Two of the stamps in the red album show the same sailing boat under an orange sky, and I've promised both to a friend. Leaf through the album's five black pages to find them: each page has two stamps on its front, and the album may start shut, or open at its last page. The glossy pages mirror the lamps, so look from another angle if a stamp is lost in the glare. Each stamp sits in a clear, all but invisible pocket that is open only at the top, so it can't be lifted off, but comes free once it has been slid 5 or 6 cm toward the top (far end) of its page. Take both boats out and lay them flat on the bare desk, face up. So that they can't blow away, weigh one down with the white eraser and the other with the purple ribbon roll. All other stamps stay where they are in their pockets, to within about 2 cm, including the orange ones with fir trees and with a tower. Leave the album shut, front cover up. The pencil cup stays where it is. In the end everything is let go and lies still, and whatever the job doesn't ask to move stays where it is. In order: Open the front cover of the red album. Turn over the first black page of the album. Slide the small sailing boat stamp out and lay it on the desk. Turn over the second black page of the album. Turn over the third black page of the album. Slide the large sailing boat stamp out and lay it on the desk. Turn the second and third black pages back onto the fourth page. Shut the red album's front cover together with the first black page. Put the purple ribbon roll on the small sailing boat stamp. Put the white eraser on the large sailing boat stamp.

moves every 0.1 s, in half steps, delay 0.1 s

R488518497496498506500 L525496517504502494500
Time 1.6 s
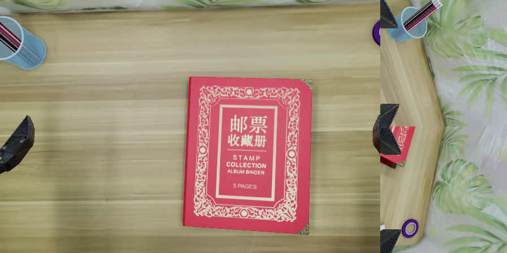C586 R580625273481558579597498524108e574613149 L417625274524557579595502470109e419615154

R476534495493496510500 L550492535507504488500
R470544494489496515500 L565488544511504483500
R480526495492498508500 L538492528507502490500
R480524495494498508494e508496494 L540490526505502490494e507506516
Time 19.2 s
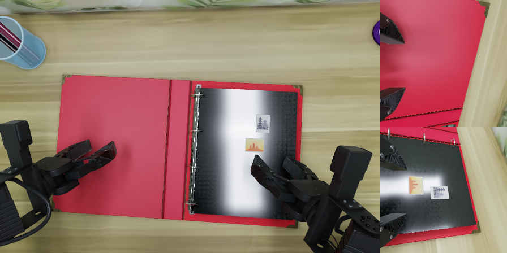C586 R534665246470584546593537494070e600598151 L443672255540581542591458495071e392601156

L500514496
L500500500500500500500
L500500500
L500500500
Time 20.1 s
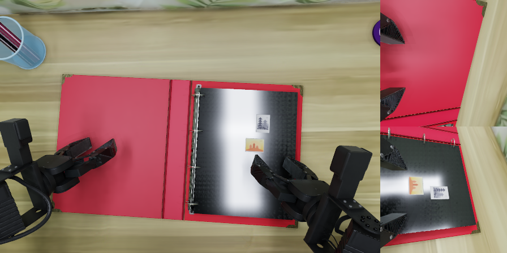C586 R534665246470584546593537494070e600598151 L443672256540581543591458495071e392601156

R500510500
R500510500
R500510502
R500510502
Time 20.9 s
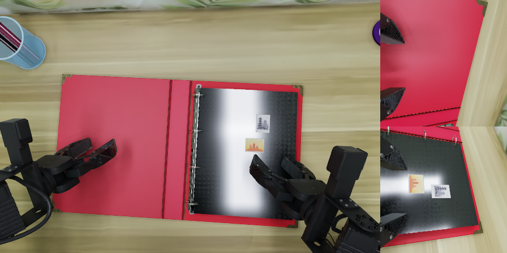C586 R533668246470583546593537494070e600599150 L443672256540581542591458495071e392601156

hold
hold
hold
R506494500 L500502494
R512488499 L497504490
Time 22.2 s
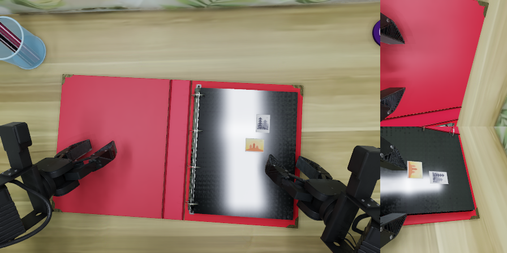C586 R541669246470584545593537494070e604594149 L443672255540581544591458494071e392601154

R494506502 L501512486
R492500502 L501514484
R490498503 L501514484
R488498505 L503514482
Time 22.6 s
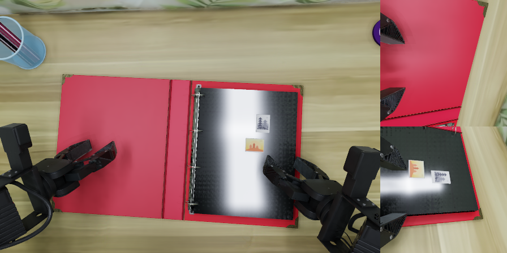C586 R540670246470584545593537493070e603595149 L443672255540580544591458494071e392600154

R490498505 L503514482
R492496502 L503514484494502500500
R492496502 L503514484494502500500
R494496502 L503514484494502500500
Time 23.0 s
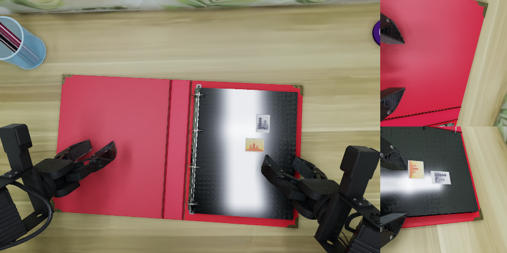C586 R540670246471584545593536493070e602595149 L443672255540580544591458494071e392600154

R494496502 L503514482
R494496502 L503514482
R494496502 L503514484
R494496502 L503514484
R494496502 L503514482
R494496502 L503514482
R494496502 L503514484
R498494498500498508500 L503514484
R500492494501498514500 L503514482
R502490494501500516500 L503514482
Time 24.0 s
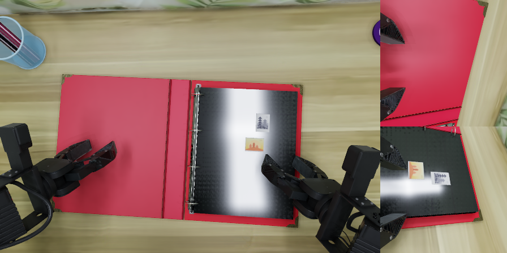C586 R540669246465582546591542494071e603594148 L442672255540581544591458494071e392600154

R502492494501500518500 L503514482
R502494494499500518500 L503514482
R504492494499500520500 L503514482
R504492494499500520500 L503514482
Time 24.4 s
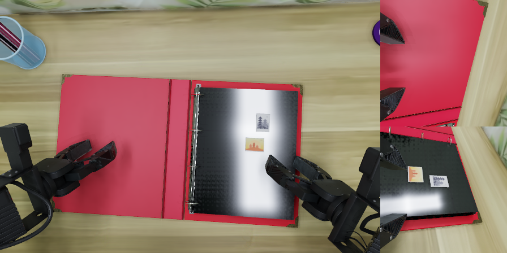C586 R540667246456577547585552495071e605591146 L442672255540581544591458494071e392600154

R504490494499500520500 L503514482
R504490494499500518500 L503514482
R504492494501500518500 L503514482
R510492495501500518500 L503514482
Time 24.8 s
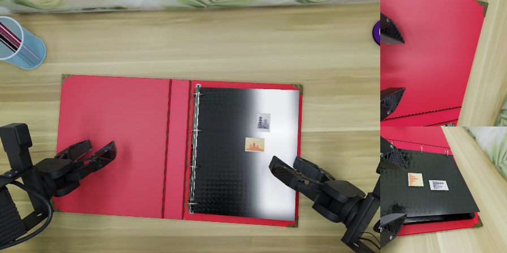C586 R539664246445569548577564496071e606588145 L442672255540581544591458494071e392600154

R514492495499502520500 L503514482
R516490497499502520500 L503514482
R514492497499500520500 L503514482
R514488497499500520500 L503514482
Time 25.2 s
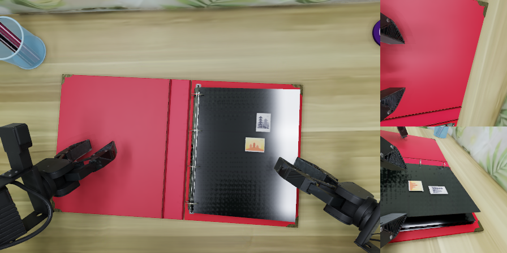C586 R540660246433557548563577496070e607586144 L442672255540581544591458494071e392600154

R514486497499500520500 L503514482
R510484497501500512500 L503514482
R504482500e496498492 L503514482
R492474498e495500490 L503514482
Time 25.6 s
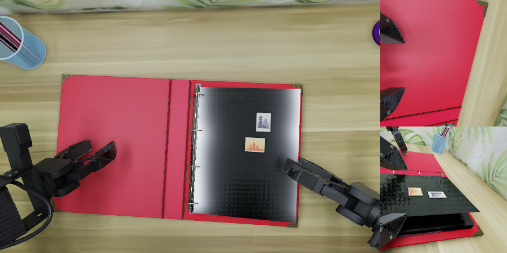C586 R540656245429551548557582497070e608585143 L442672255540581544591458494071e392600154

R488470501 L503514482
R494482500 L503514482
R500496498 L503514482
R504504498 L503514482
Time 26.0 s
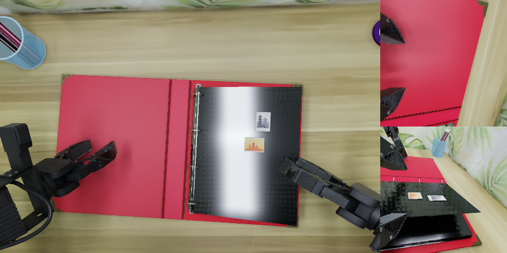C586 R539652246429551548557582497070e607585142 L442672255540581544591458494071e392600154

R504504498 L503514482
R504504498 L503514482
R504504498 L503514482
R502502500 L503514482
R502502500 L503514482
L503514482
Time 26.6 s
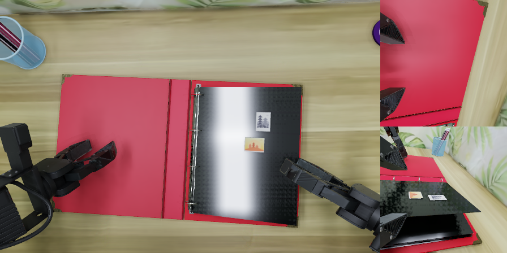C586 R539653245429552548557582497070e607584142 L442672255540581544591458494071e392600154

L503514482
R484476501 L508474492494502496500
R470452502 L512436501494502494500
R450428503500500496500 L518408541501500488500
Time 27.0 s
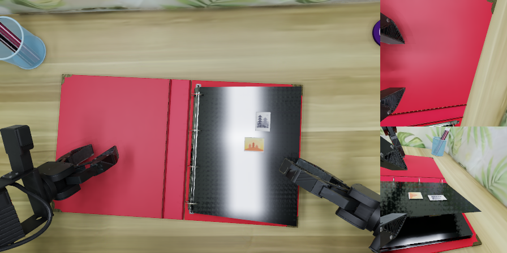C586 R535647246430553548558581496070e608584142 L445665253543581540589454496071e392601158

R444424501500500492500 L528406562505500482500
R434418504501498490500 L532414564503500478500
R432424506501500488500 L534416562503500478500
R422426507503498490500e496534538 L536418560501500480500
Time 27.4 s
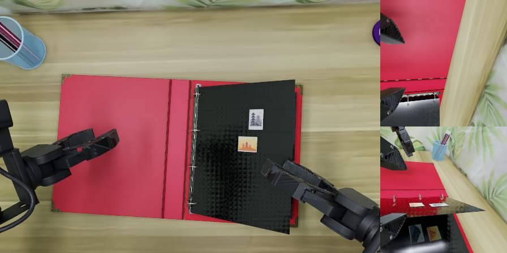C586 R524633246436560548566575494070e607587146 L453648264556573540580441496071e390602168

R416432505502498492500 L538416560501500478500
R420442507502498496500 L535426552501500482500
R422450505504496496500 L531436544501498486500
R436462504 L528448534501500488500
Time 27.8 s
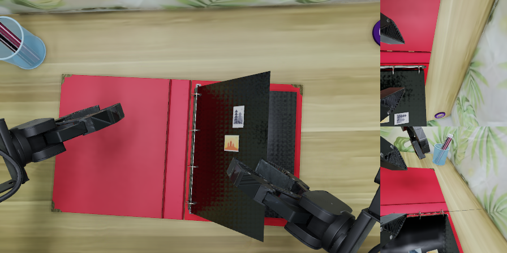C586 R510624247439563548570571495070e604596156 L460634273565565539572431496071e389602178

R434464506502498500500 L541458522502500494500
R432472506500500498500 L557464511
R430472506e433566550 L568464502
R432474504e428560540 L568464502
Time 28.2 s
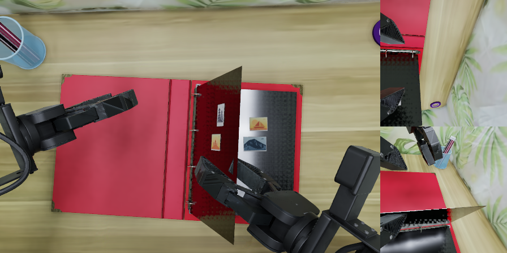C586 R499620248440565547571570494070e597605164 L469629275565565540572430497071e390603183

R434482506 L568462504
R438488504 L566464502
R440492504 L566464502
R440496504 L570462502
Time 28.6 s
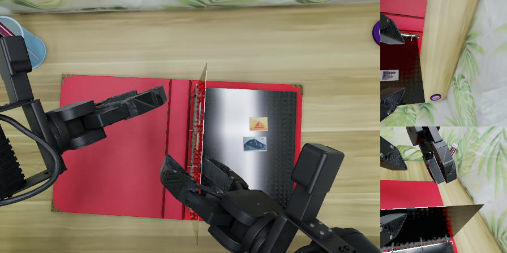C586 R488618249440564548571570495070e584614170 L481624275565565540572431497071e395606188

R444498503 L568462502
R494488498 L526478500
R544478495 L484496503
R554482501 L470504504
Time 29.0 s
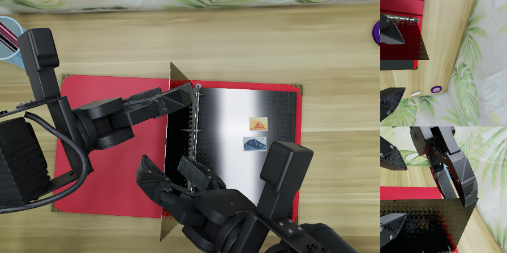C586 R487615248439564547570571495070e582615172 L487620275566564540571430495071e397607191

R554482501 L456516501
R558478497 L442524497
R556480501 L436526500
R552496501502502496500 L440530496
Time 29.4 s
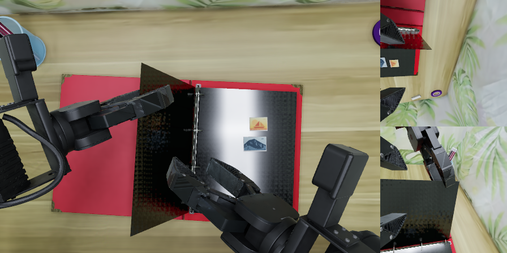C586 R496612248439564547570571495070e592610170 L478624275566564540571430495071e393605186

R550508499502500494500 L439538490
R550514495e548460473 L437542488
R548526497500500494500 L441544486
R546540497497502490500 L445546481
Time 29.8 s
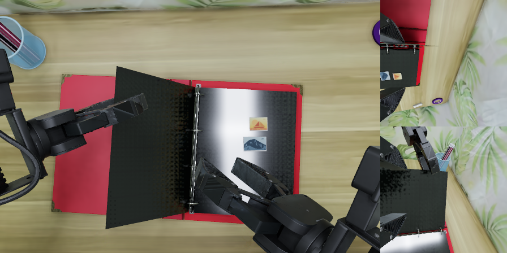C586 R506615247441565548573568496070e601602164 L466633272566564540571430495071e390603178

R546546497497502490500 L445550479
R544546495497500490500 L449552479
R546548495497500490500 L453554479
R546546497497502490500e504484464 L457556479
